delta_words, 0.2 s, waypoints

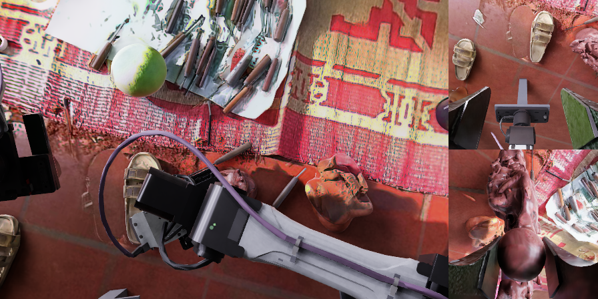R -20 724 30, -20 97 10, -40 -17 90, 49. L -287 582 59, -4 92 39, 99 0 11, 86. Camera 1090, 0 99 15, 100 0 0

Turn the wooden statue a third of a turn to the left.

R right 5 down 10 away 2 tipright 2 close 38 L tipaway 0 open 1
